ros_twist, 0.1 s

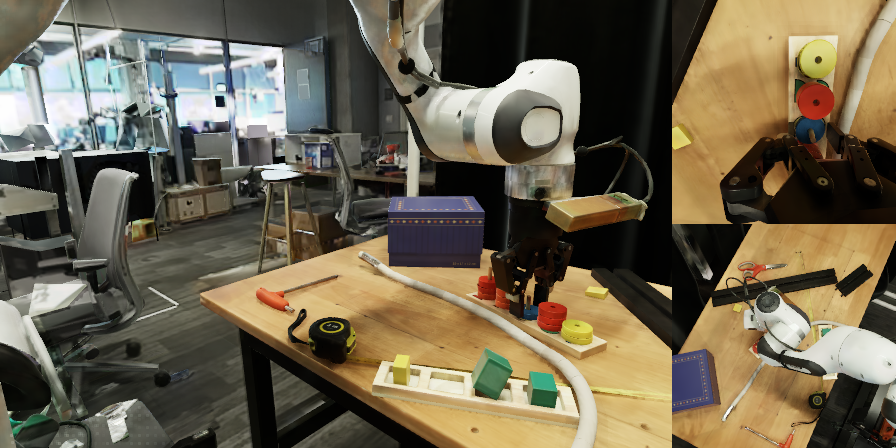R 669 0 29, 0 0 -100, -97 25 0, 41. Camera 67 -297 316, 61 76 -24, 77 -63 -4

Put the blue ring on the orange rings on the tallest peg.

twist: {linear: {x: -0.003, y: -0.001, z: -0.002}, angular: {x: 0.03, y: -0.01, z: 0.00}}
gripper: {position: 0.001}
